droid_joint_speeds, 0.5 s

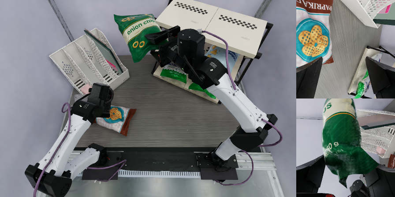R joints 46 94 115 -32 16 85, 351 36 488, 85 49 -19, -10 -21 -97, 73. L joints -20 55 54 -55 -25 -100, 256 259 207, 61 22 -76, 79 -11 61, 86. Camera -126 32 914, 49 3 -87, 1 -100 -2

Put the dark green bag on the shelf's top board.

[-0.02, 0.04, -0.02, -0.07, -0.01, -0.02, 0.63, 0.00, 0.00, 0.00, 0.00, 0.00, 0.00, 0.00]
